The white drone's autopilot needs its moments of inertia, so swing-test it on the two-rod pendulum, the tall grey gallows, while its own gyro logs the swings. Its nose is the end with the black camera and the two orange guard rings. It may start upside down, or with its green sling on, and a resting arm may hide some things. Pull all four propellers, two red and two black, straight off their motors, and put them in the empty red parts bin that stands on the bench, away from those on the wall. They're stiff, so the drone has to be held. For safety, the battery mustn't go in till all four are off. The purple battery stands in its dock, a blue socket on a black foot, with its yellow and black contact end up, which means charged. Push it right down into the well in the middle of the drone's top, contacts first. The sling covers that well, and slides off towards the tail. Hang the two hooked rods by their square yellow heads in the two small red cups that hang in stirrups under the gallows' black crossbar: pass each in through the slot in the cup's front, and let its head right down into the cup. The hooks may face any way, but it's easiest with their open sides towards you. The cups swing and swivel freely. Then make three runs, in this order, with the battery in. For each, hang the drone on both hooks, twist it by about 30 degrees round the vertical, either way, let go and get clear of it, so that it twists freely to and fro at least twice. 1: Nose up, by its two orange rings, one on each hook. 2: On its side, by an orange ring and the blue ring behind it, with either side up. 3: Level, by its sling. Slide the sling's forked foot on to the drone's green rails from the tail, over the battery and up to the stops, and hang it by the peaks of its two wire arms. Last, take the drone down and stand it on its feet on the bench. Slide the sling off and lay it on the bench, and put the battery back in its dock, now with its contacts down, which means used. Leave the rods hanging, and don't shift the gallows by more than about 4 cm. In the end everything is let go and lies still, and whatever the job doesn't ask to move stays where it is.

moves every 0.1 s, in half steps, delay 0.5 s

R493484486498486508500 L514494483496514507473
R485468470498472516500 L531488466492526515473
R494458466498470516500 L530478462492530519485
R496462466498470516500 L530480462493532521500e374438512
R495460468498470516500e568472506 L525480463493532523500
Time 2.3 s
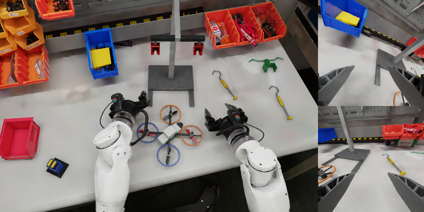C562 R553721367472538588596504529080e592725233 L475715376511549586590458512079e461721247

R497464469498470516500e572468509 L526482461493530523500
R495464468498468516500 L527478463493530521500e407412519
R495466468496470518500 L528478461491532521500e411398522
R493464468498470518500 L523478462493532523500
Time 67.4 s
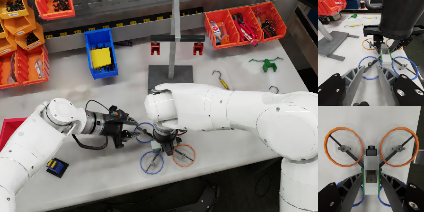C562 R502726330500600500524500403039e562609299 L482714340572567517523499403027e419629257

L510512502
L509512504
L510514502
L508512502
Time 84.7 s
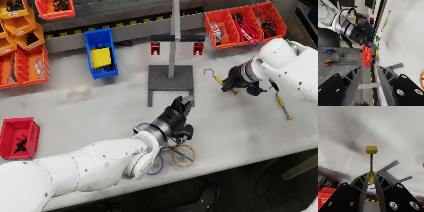C562 R557709386470590530429500429011e605612294 L527689358561525575492596475027e434618267

R464468463501474502490
R465468467502476500490
R478482480500486500490
R481484483500488500490
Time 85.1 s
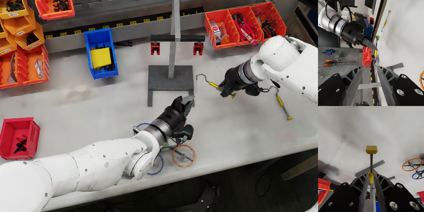C562 R551704379465590525442500418011e606610291 L527689358561525575492596475027e434618267

R483484484502486500490
R481482483502488500490
R485486484500490500490
R486488489500490500490
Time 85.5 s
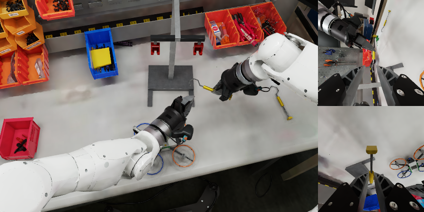C562 R544698371460590518458500409011e606608288 L527689358561525575492596475027e434618267

R488490491502492500490
R488490491502494500490
R488490489500492500490
R490490491500492500490
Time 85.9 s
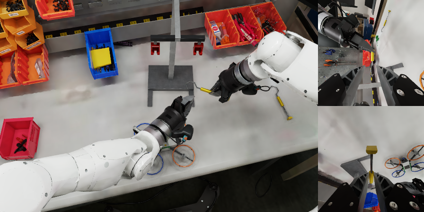C562 R542695368459590515465500406011e605607287 L527689358561525575492596475027e434618267

R493494496
R496498499
R496498499
R496498499
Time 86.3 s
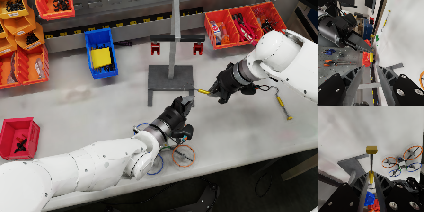C562 R540694366458590514469500405011e605606287 L527689358561525575492596475027e434618267

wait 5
L513504513498498501500
L521508523
L526506522498498501500
L513506513
